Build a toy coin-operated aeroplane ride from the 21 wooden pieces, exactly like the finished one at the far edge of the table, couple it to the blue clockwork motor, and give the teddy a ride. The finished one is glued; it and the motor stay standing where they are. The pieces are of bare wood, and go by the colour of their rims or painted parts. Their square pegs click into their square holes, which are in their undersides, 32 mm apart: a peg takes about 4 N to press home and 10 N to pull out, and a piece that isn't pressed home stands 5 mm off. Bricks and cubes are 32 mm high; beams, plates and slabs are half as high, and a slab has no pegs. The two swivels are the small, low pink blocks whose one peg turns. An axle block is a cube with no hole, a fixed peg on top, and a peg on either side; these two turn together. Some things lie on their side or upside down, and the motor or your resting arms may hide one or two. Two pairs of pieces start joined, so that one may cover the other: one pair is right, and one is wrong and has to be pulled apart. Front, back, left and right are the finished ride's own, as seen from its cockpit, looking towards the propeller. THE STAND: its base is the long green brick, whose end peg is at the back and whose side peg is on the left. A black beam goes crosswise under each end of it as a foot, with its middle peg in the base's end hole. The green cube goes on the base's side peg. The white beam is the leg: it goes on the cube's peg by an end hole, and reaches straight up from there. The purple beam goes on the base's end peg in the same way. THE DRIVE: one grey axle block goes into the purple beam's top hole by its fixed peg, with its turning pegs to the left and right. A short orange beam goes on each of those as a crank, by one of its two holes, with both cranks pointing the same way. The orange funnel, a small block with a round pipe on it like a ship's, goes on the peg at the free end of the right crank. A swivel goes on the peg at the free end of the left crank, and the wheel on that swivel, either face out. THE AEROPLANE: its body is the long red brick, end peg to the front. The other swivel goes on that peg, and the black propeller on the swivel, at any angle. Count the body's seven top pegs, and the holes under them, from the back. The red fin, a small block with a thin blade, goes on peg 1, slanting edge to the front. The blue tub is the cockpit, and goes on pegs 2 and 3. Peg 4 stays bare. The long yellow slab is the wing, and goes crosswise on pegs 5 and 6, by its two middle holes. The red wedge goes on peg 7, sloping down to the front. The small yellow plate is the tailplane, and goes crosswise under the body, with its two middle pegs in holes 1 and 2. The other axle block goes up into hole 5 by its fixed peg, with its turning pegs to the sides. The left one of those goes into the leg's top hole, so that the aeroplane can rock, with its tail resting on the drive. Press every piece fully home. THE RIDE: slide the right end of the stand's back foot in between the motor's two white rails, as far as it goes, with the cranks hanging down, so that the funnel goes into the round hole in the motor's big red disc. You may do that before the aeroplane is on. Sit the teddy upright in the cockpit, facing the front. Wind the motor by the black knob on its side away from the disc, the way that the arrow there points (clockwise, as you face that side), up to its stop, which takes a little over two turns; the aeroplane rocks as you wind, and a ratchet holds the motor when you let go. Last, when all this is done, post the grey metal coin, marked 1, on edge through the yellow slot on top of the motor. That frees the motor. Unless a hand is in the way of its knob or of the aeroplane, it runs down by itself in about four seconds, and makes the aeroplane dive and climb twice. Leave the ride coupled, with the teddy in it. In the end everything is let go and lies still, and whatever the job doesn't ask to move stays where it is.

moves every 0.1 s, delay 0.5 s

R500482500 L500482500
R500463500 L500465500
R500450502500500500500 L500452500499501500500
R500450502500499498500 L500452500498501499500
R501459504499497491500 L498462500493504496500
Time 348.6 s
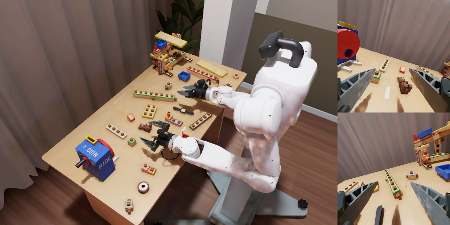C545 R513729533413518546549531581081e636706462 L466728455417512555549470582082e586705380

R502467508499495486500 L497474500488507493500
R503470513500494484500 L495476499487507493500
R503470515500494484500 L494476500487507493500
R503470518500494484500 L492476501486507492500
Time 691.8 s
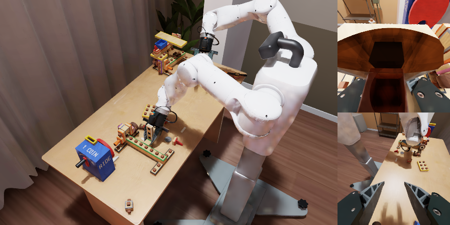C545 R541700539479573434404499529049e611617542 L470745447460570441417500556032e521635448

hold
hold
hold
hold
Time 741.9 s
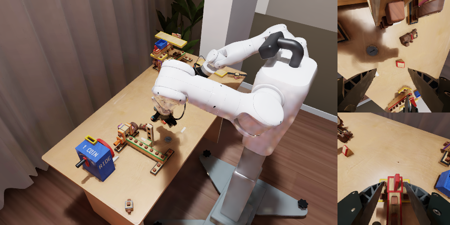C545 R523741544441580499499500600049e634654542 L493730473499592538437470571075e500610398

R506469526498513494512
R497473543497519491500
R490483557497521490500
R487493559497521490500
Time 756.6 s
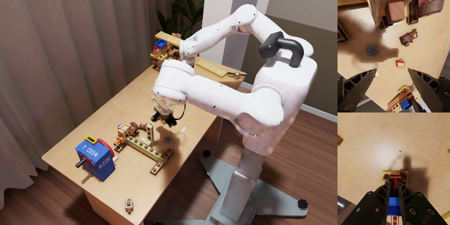C545 R522736543499600499501501600013e589628537 L493730473499592538437470571075e500609398

R505505500
R505506500
R505505500
R505505500e496497497
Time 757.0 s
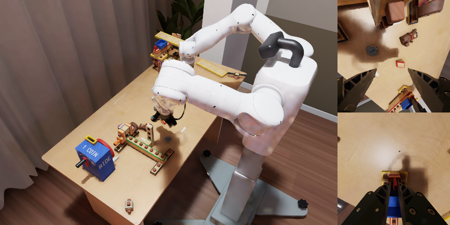C545 R522737544499600499501501600013e586626535 L493730473499592538437470571075e500609398

R505505500e496497497
R505505500
R505505500
R505505500
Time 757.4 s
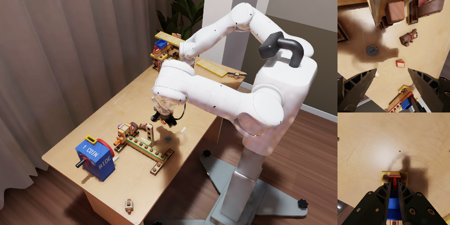C545 R522738544499600500500500600013e584624533 L493730473499592538437470571075e500609398

R505505500
R505505500
R505505500
R505505500
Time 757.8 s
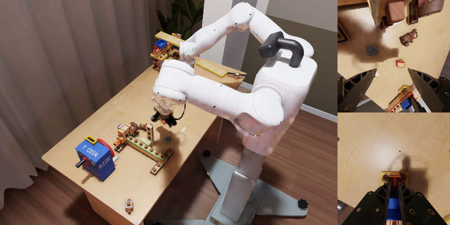C545 R522738544499600500500500600012e583622532 L493730473499592538437470571075e500609398

R505505500
R505505500
R505505500
R503502500
R502500500
R502497501
R501495501e494490493
R501493501e493487492
R500492501
R500483500
R500475499
R511473515501504504540
R523476531503509507540e531473508
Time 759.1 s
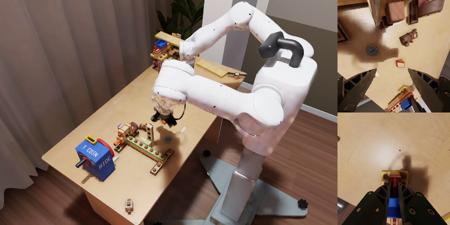C545 R522737544500600499501501600012e582620531 L493730473499592538437470571075e500609398

R537486546504514508540e542479514
R542493553504516509531
R546499554503517510519
R546500554503518511508
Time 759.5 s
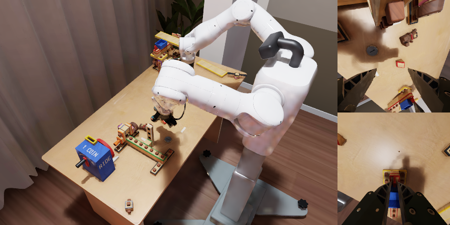C545 R523729544499600500501500600019e584615530 L493730473499592538437470571075e500609398

R545500553504517511500
R545500553504517510500e558515513
R544504552503517510500e556521510
R543507552503518512500
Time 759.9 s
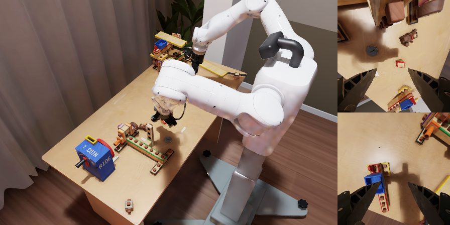C545 R534724560489599506516496599068e597608535 L493730473499592538437470571075e500609398

R541518551504518511500
R541528547504517510500
R533535534503514508500
R526537524501512506500
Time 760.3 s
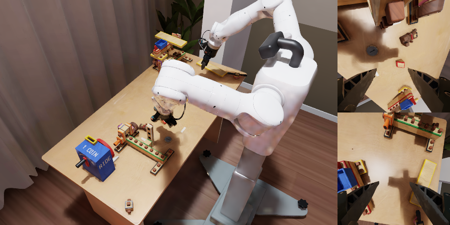C545 R553724584476596517541494591076e621612541 L493730473499592538437470571075e500609398

R517530515501508504500
R514524512501506503500e501519502
R507514505500504502500e503513501
R504507501
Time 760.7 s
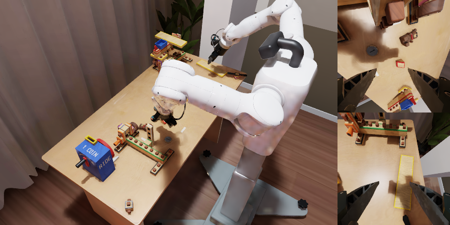C545 R568731604466589530562497579076e633621543 L493730473499592538437470571075e500609398

hold
hold
hold
hold
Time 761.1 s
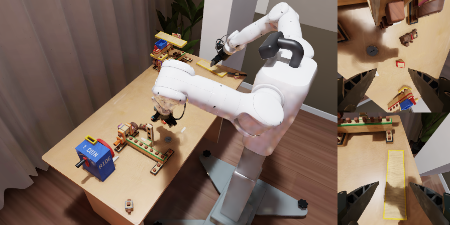C545 R574741610464587535570500571076e634629544 L493730473499592538437470571075e500609398

R497509504
R493518507
R493521505
R494520504
R495515504
R495512503
